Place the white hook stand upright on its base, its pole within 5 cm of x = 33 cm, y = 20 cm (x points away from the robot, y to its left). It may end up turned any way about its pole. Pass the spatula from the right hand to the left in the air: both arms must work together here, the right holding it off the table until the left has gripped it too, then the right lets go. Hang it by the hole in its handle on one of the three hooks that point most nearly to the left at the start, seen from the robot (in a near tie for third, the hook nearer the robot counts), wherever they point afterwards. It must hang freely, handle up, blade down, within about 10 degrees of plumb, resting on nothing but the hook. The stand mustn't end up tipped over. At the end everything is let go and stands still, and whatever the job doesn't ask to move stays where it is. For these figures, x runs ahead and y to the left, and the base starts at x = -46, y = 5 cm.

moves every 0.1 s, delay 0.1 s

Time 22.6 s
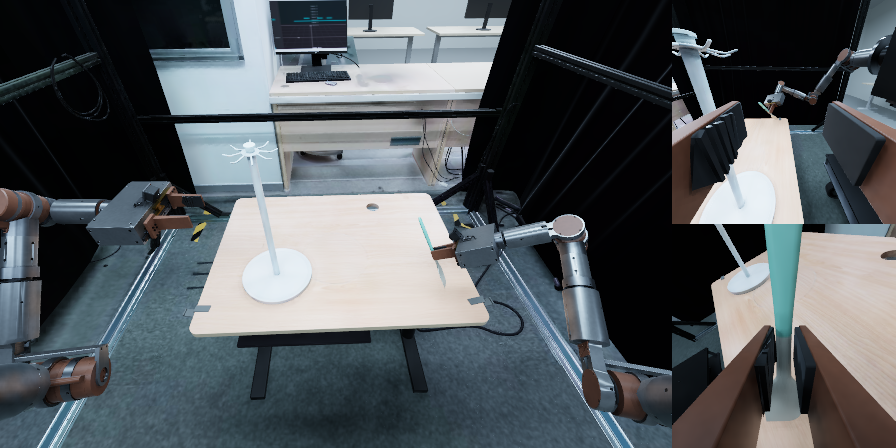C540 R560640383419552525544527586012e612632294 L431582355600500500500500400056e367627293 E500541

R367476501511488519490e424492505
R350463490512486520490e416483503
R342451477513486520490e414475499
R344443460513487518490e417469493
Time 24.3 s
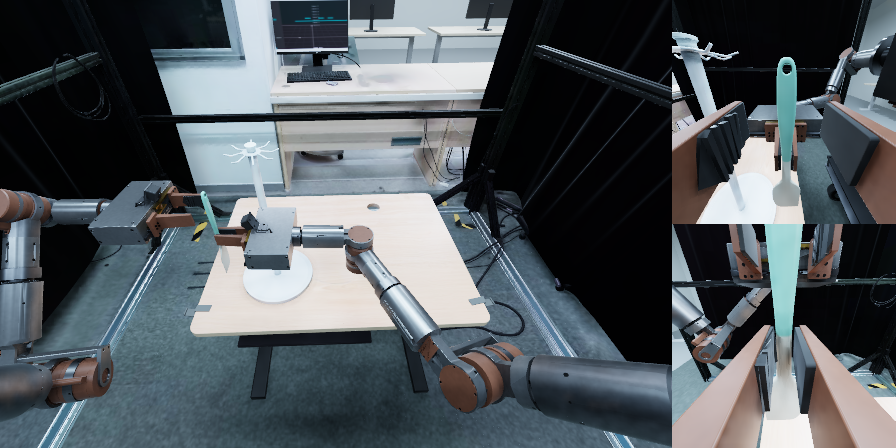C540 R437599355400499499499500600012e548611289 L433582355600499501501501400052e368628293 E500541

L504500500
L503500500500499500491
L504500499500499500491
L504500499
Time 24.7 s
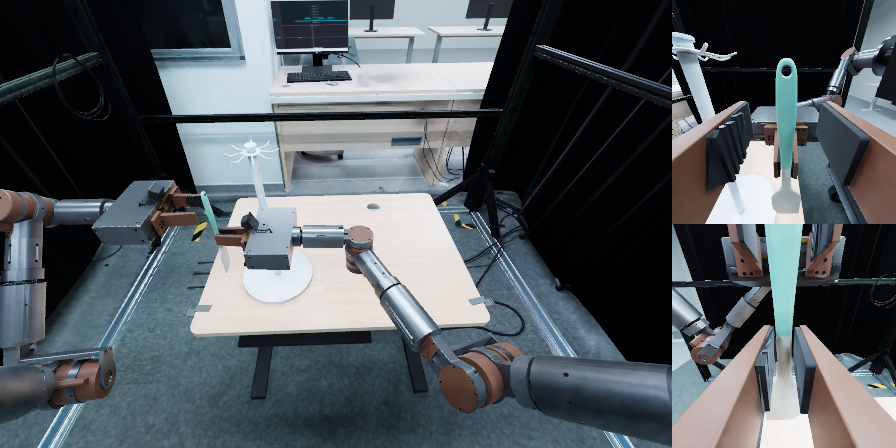C540 R437599355400499499499500600012e548611289 L434581355600499502502501400045e370628293 E500541

L503500500
L503500500
L503500499
L503500499
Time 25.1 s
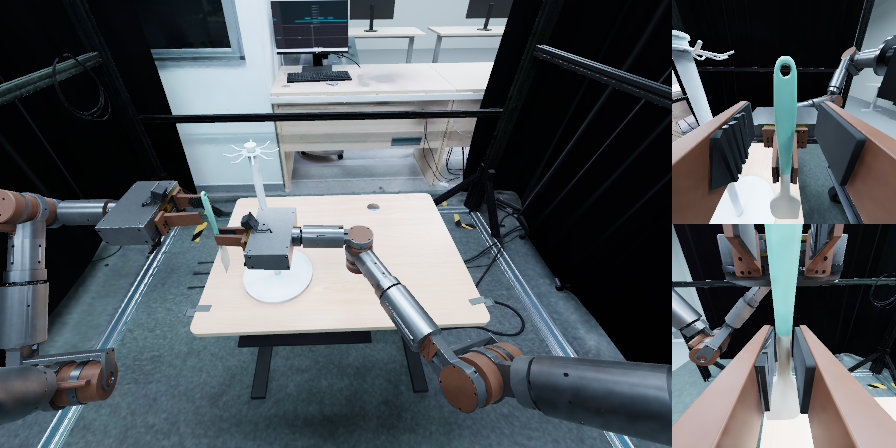C540 R437599355400499499499500600012e548611289 L436581355600499502502501400044e370629293 E500541

L503500500499500499492
L502500500499500499492
L502500500
L502500500
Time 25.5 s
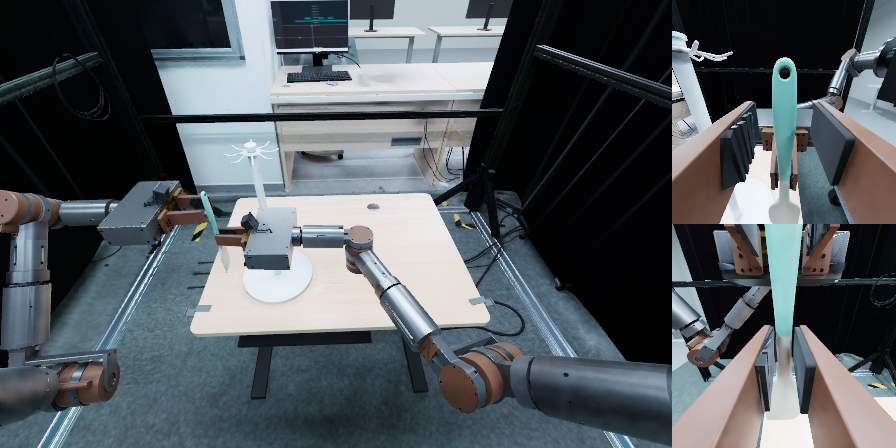C540 R437599355400499499499500600012e548611289 L437581355600498502502500400037e371629293 E500541

L502501500
L503500500
L503500500
L502500500
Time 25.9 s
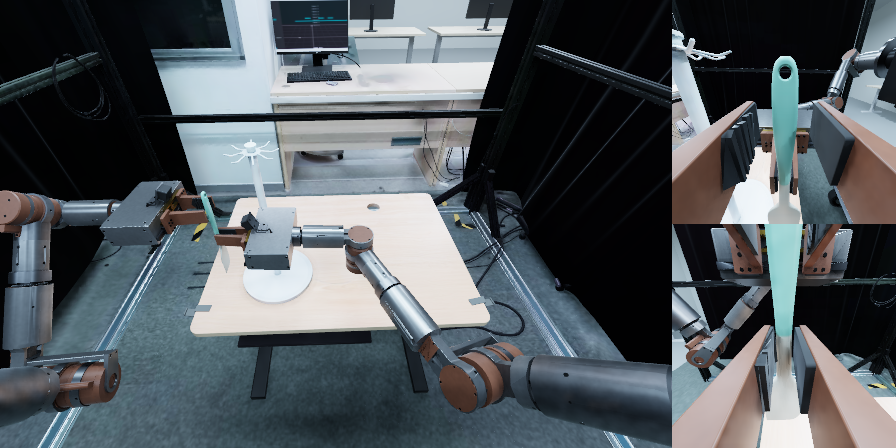C540 R437599355400499499499500600012e548611289 L438581355600498502502500400037e372629293 E500541

L502500500
L502500500
L501501500500500500463
L500501500500500500463
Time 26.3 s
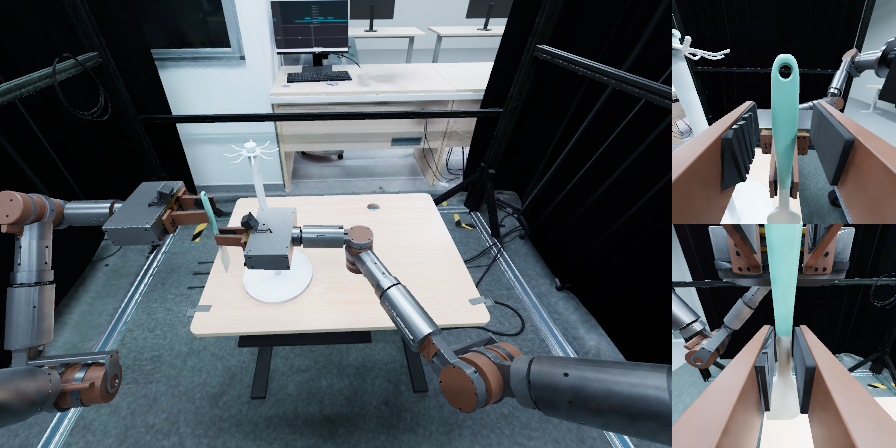C540 R437599355400499499499500600012e548611289 L439581355600498503503500400027e372629293 E500541

L500500500500500500483
L501500500500500500483
L500500500500500500483
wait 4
R500500500500500500529
R500500500500500500529
R500500499500500500515
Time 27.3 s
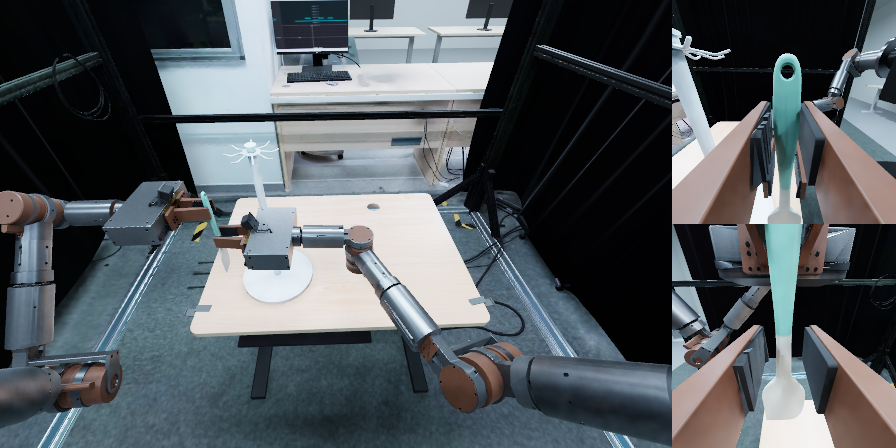C540 R437599355400499499499500600033e548611289 L439581355600498503503500400018e372629293 E500541

hold
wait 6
R509499503e505504501
R532499507e515515500
R556500508500501501500e526526497
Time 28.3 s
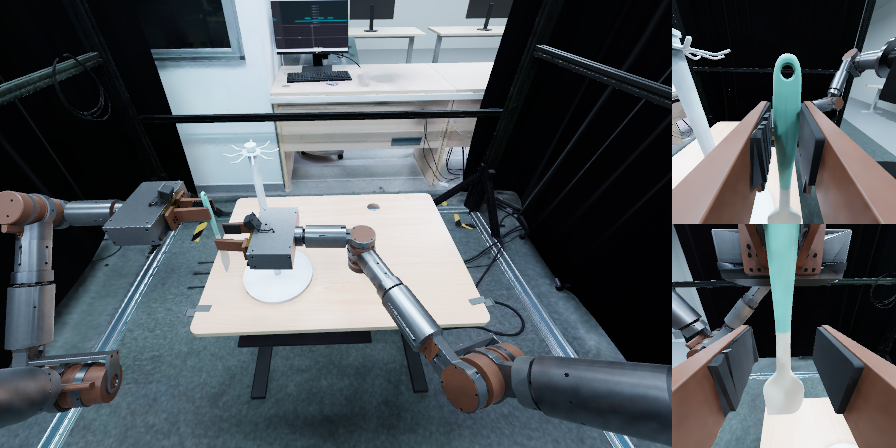C540 R441599356400499499499500600041e550613289 L439581355600498503503500400018e372629293 E500541

R565503503e533531494
R559505495500500499500e532528493
R539505494e521518495
R515505498e509507498
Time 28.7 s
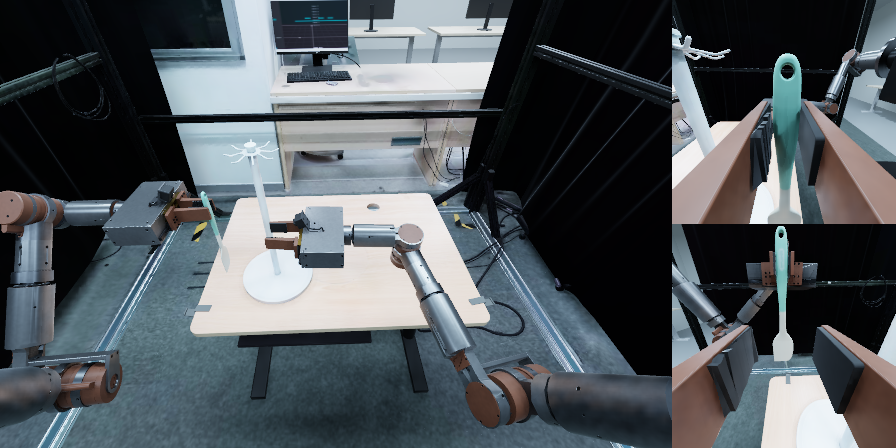C540 R465599356400499500500500600041e561624287 L439581355600498503503500400018e372629293 E500541

R503502500
hold
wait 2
L501500506500499503490e498495506
L501496523499495511490e493483520
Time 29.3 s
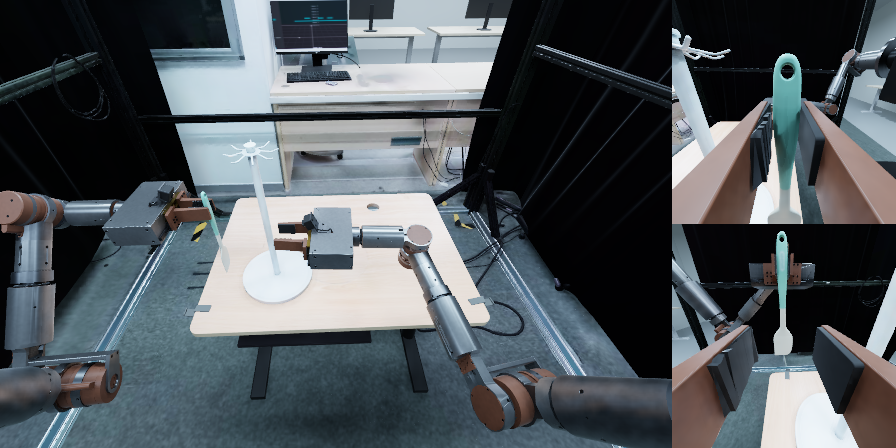C540 R468599356400499500500500600041e563625287 L439581356600499503503499400018e372628294 E500541

L498489541498489517490e488469534
L493482549499485519490e485461537
L488479545499485516490e486461532
L490483530500490510490e490473521
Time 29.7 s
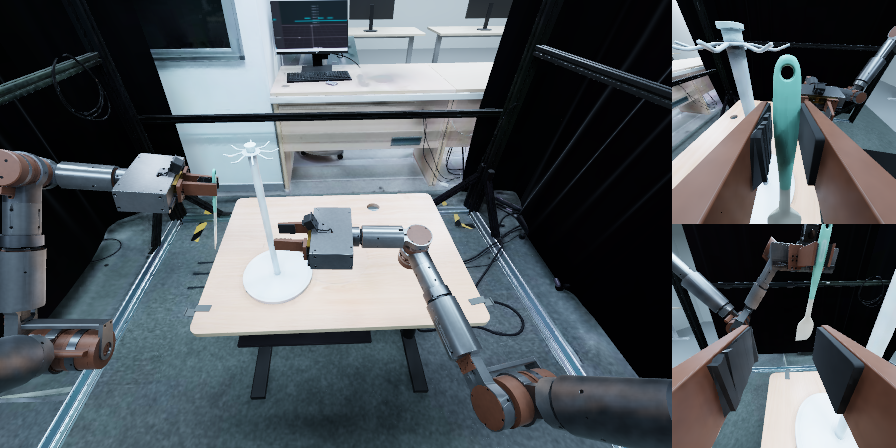C540 R468599356400499500500500600041e563625287 L437577373595523520521498402018e368617305 E500541

L496492511501497504490e496488508
L499498502
hold
hold
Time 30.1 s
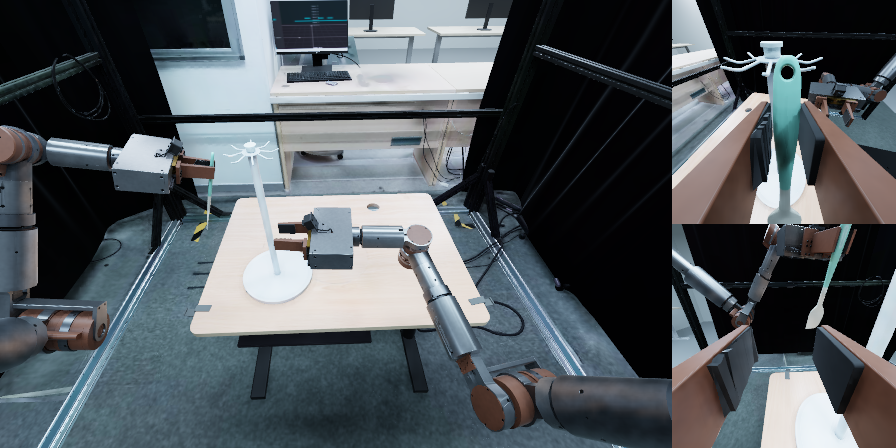C540 R468599356400499500500500600041e563625287 L435573378592529525527500404018e365611310 E500541

hold
L501501502
L502501504
L502501504
L502501503
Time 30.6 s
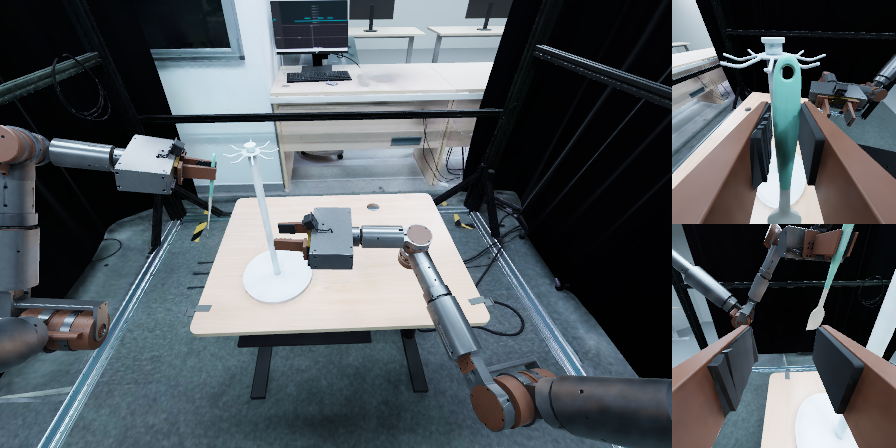C540 R468599356400499500500500600041e563625287 L435574379592529525526500404018e366611310 E500541

L502501503
L502501503
L501501502
L501501502
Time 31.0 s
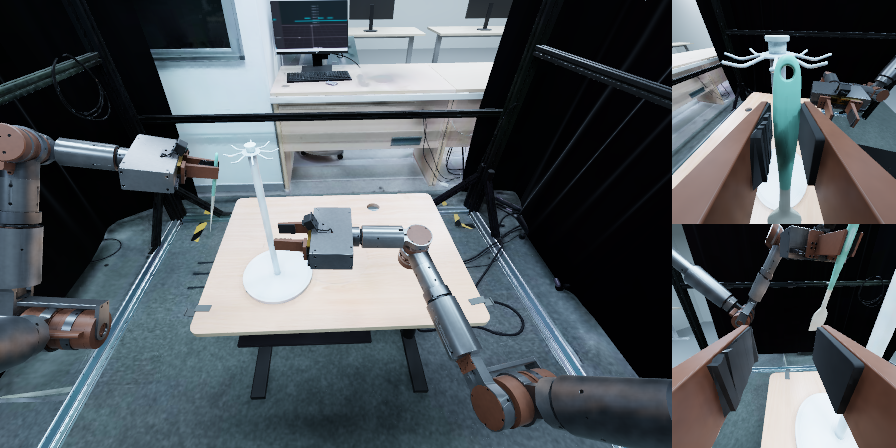C540 R468599356400499500500500600041e563625287 L436574380592529525526500404018e366610311 E500541

L502501502
L502501502
L501501502
L501501502
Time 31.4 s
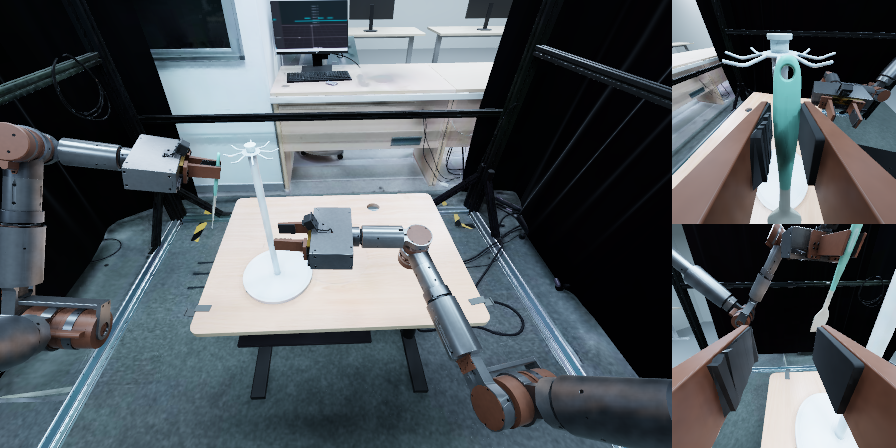C540 R468599356400499500500500600041e563625287 L437575381592529525526500404018e367610311 E500541

L501500502
L501500502
L501501502
L501501502
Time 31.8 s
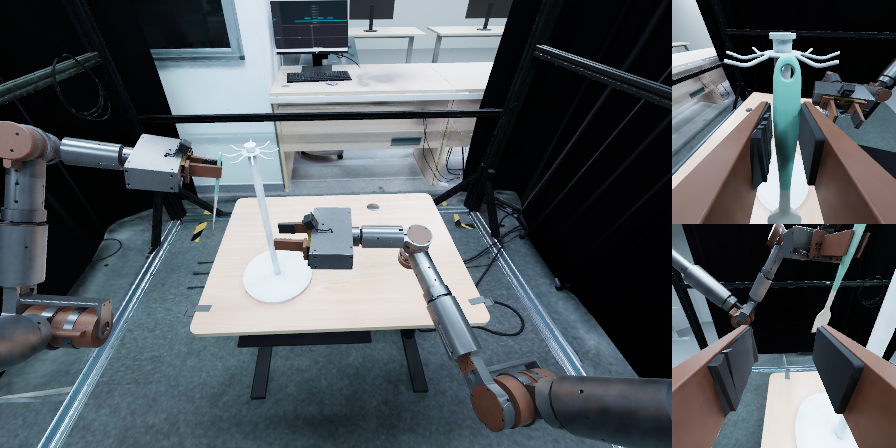C540 R468599356400499500500500600041e563625287 L437575382592529525526500404018e367610311 E500541

L501501502
L501501502
L501500502
hold
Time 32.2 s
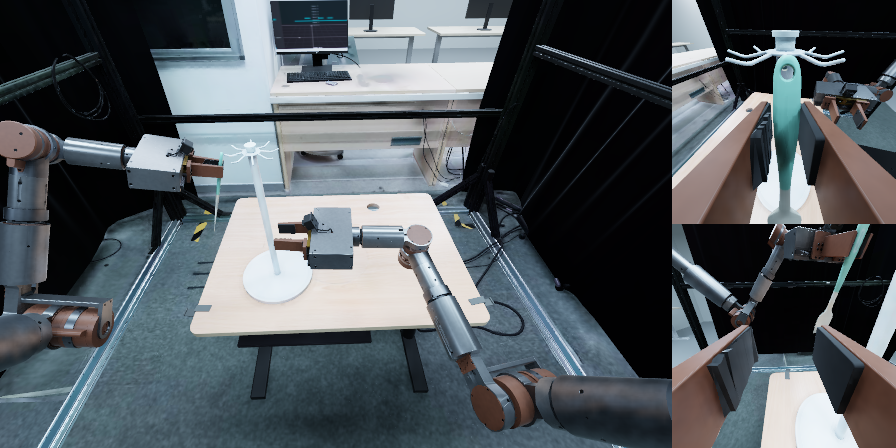C540 R468599356400499500500500600041e563625287 L438575383592529525526500404018e367610311 E500541

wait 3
L501500500
L501499501
L502499501
hold
hold
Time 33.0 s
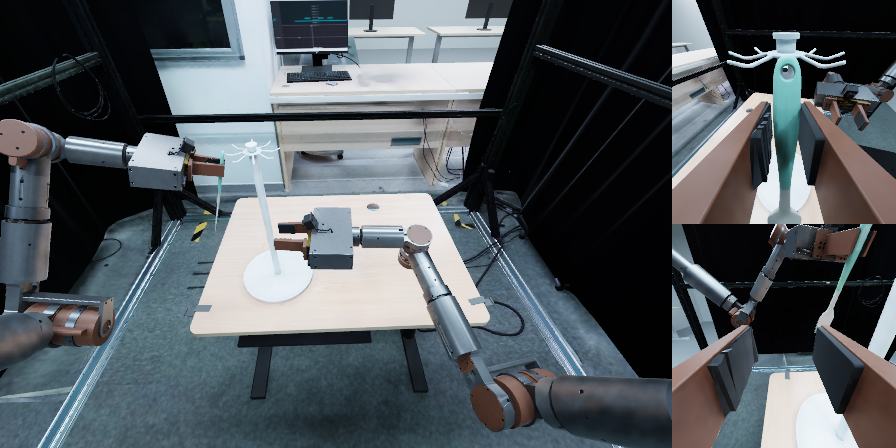C540 R468599356400499500500500600041e563625287 L438575384592529525526500404018e368609312 E500541

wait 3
L502500501
L503500501
L504501501
L504502501
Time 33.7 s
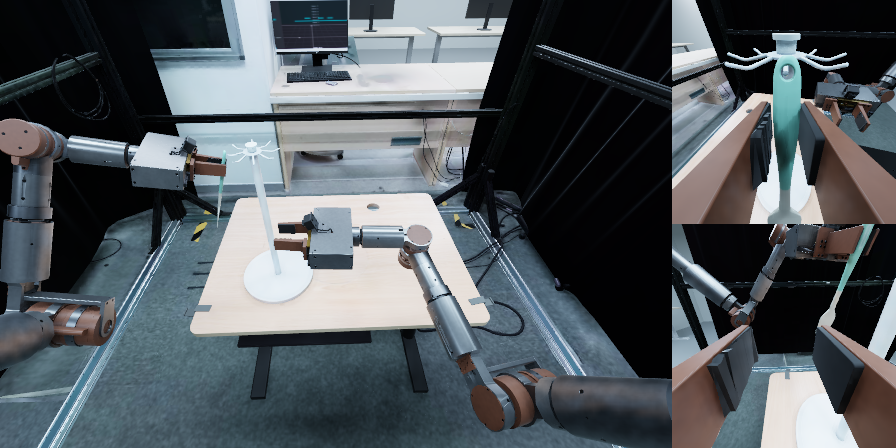C540 R468599356400499500500500600041e563625287 L439575384592529525526500404018e368609312 E500541

L504501501
L504501501500500499490
L505502501501500497490
L505502501501500496490
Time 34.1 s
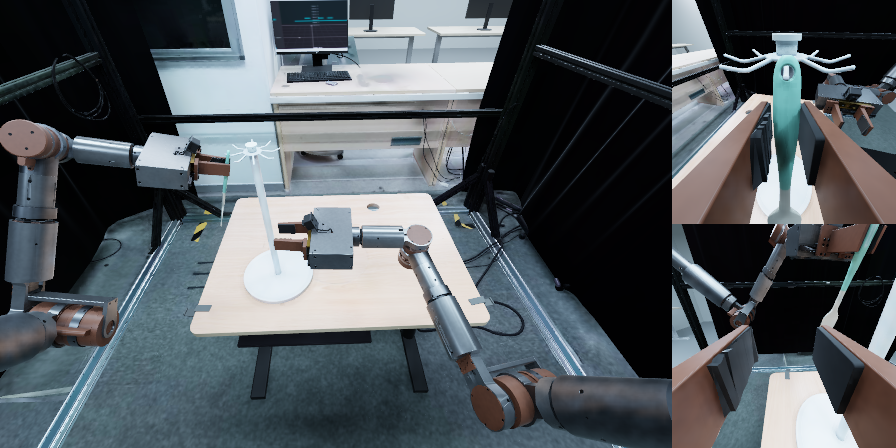C540 R468599356400499500500500600041e563625287 L441575385593528526526500404018e370610312 E500541

L503502500501500497490
L502501500501500497490
L503501501501500496490
L503502501501500496490
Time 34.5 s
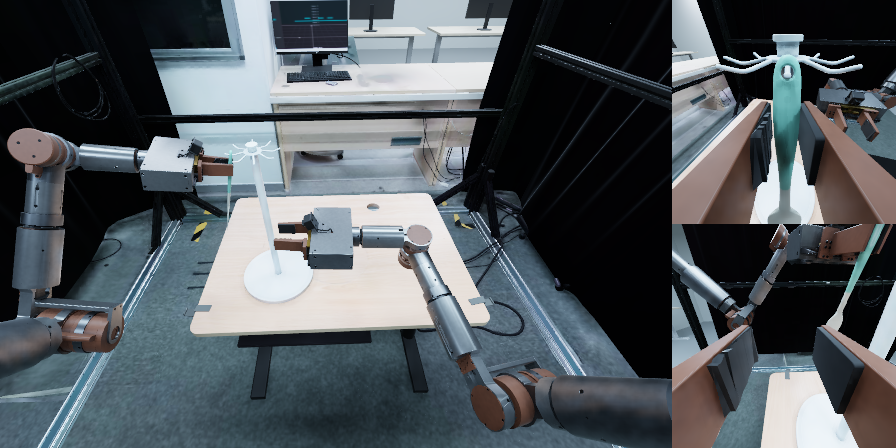C540 R468599356400499500500500600041e563625287 L443575385594523526527501404018e372613311 E500541

L503501501501500496490
hold
L501501500500500498490
L502501500500500497490
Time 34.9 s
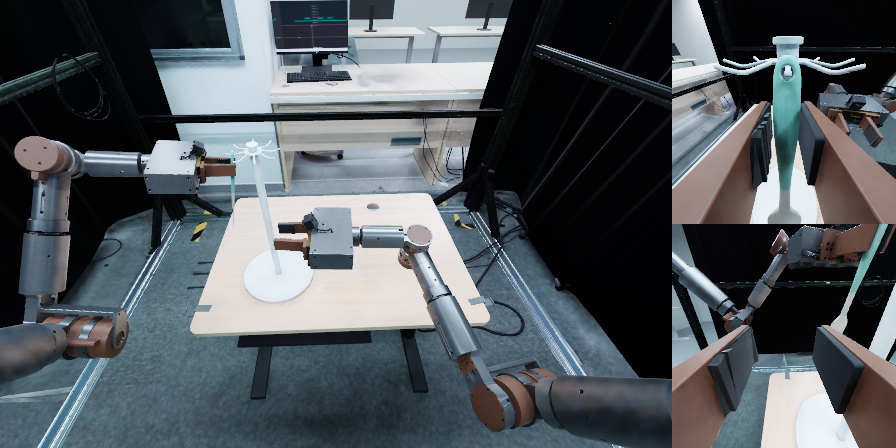C540 R468599356400499500500500600041e563625287 L444576385595518526527501404018e374615309 E500541

L502501500501500497490
L502501500501500497490
L502501501500500497490
L502501501500500497490
